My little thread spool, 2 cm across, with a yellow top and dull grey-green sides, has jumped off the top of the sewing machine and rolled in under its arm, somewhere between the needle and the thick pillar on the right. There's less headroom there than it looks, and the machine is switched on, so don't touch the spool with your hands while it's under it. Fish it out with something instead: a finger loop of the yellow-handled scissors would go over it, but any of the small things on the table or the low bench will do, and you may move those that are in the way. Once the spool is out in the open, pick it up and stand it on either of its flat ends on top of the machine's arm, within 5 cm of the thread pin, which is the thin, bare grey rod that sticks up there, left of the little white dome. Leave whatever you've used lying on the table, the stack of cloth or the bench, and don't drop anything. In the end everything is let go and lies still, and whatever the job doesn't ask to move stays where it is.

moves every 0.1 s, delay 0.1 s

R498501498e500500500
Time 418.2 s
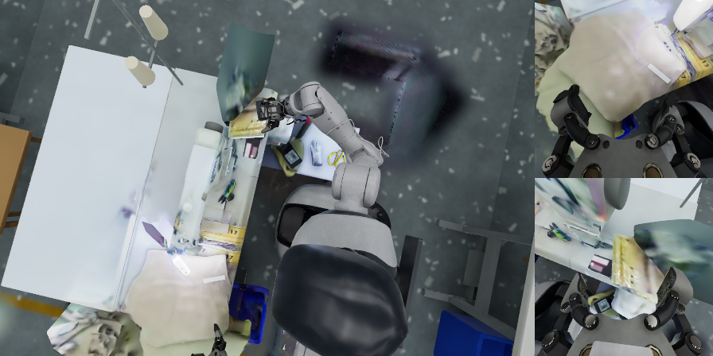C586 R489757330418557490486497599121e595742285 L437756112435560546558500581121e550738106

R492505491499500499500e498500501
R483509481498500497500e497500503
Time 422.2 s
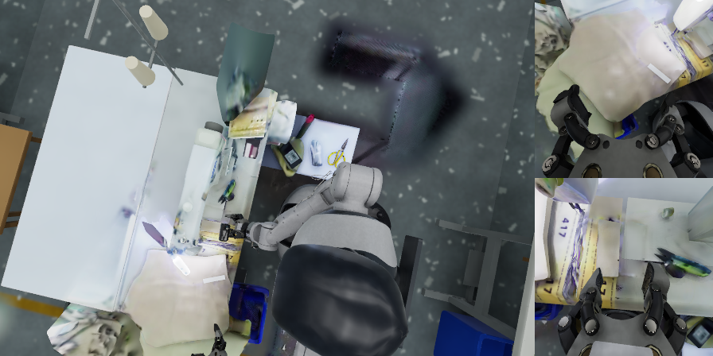C586 R451790218421559515515496599068e568753252 L437756112435560546558500581121e550738106

R496504490e502497479
R500505494e498499493 Le500500500
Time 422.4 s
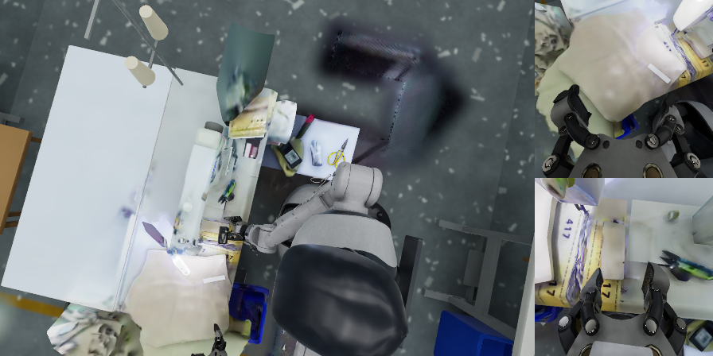C586 R450790216420558515515495599068e568753249 L437756112435560546558500581121e550738106

R499505494
R497504494
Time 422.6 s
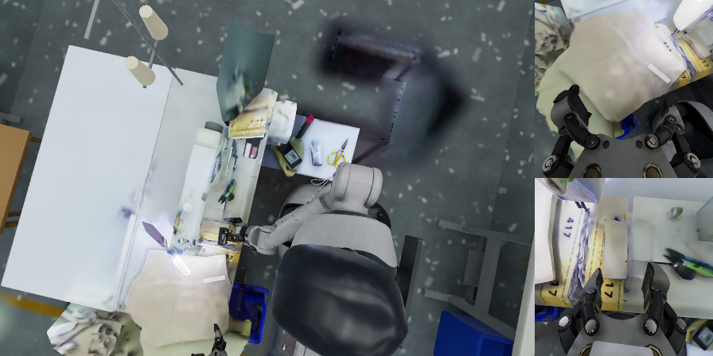C586 R450791215421559515516496599068e568753247 L437756112435560546558500581121e550738106

R499503496e496500499 Le500500500
R499502495
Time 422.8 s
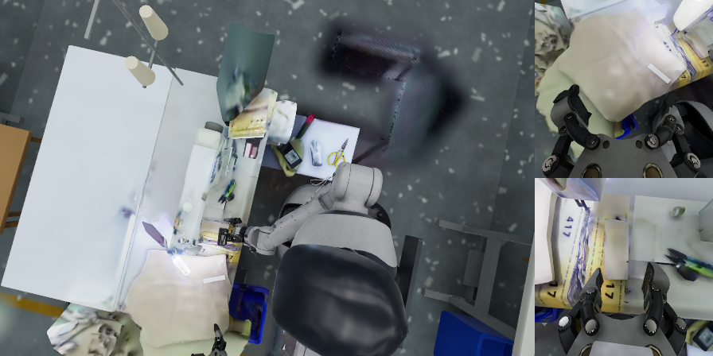C586 R449792214421559515515496599068e567753247 L437756112435560546558500581121e550738106

R498503495
R498503497e496500499 Le500500500
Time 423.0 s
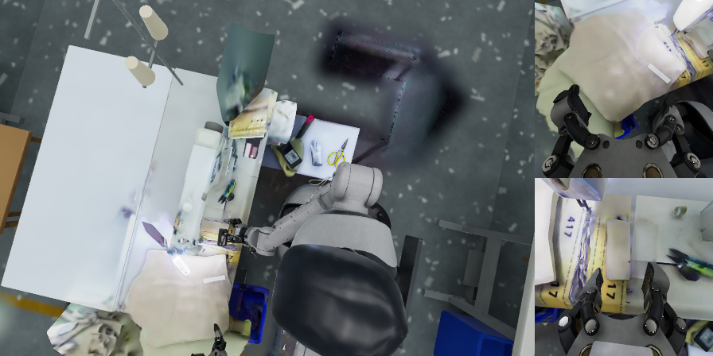C586 R449793214421559515515495599068e566753247 L437756112435560546558500581121e550738106

R498502496
R498502495
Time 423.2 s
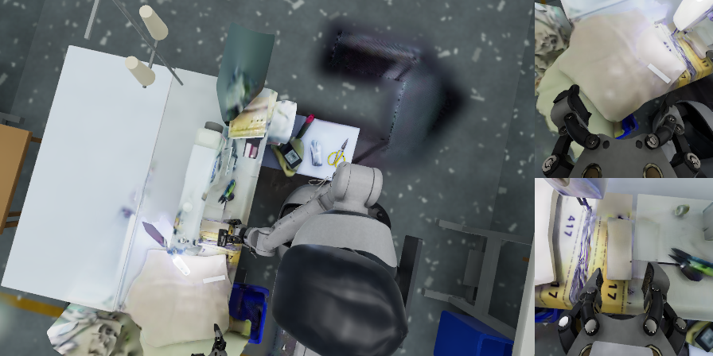C586 R449793213421559515515496599068e566753247 L437756112435560546558500581121e550738106

R499502495e496500499 Le500500500
R499501496
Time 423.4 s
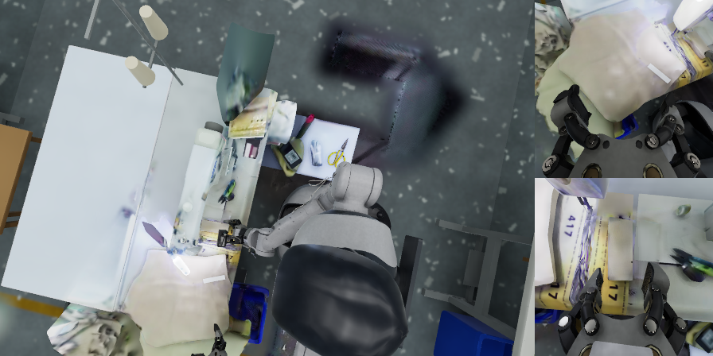C586 R449794212421559515515496599068e565753247 L437756112435560546558500581121e550738106

R499501498
hold
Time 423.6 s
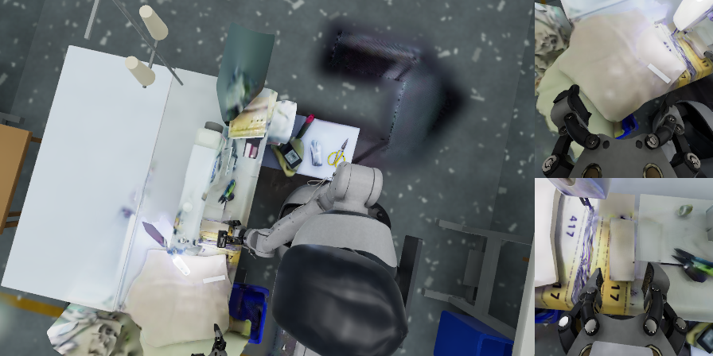C586 R448794212421559515515496599068e565753247 L437756112435560546558500581121e550738106

hold
hold
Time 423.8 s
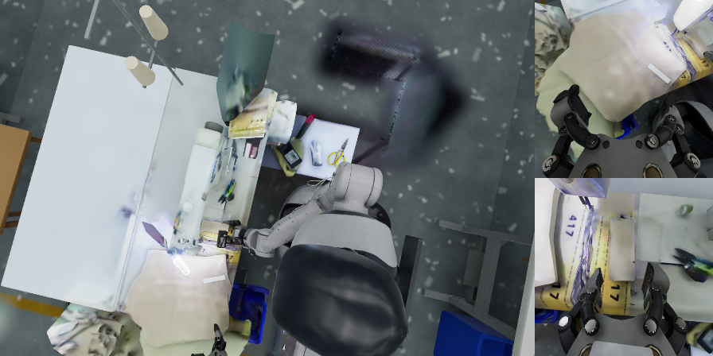C586 R448794212421559515515496599068e565753246 L437756112435560546558500581121e550738106

hold
R499508499499501500493
R498516499498501500493
R499516500499500499493
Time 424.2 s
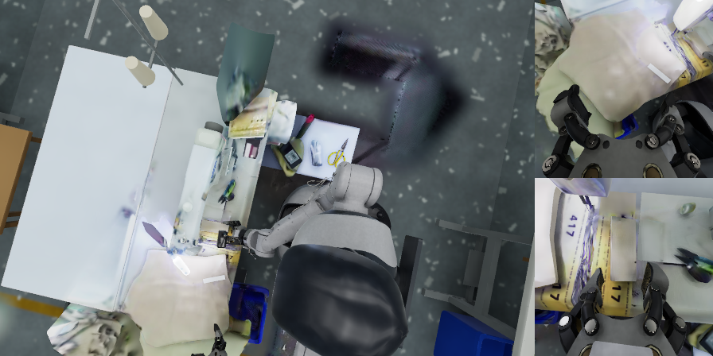C586 R448796211420559515516497599064e564752246 L437756112435560546558500581121e550738106

R500511501
R500505500500500500460
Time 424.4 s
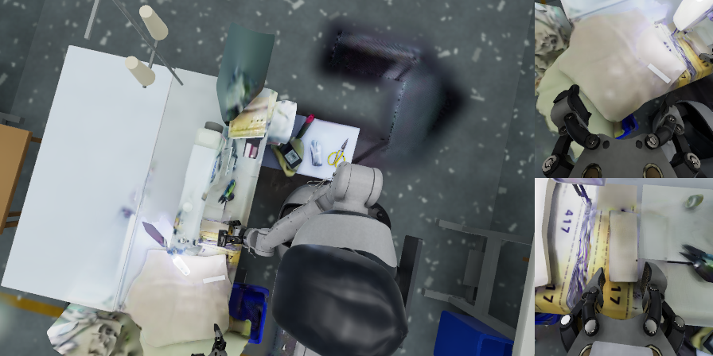C586 R448799211421560514516497599060e564752246 L437756112435560546558500581121e550738106

R500502501500500500460
R500501500500500500460
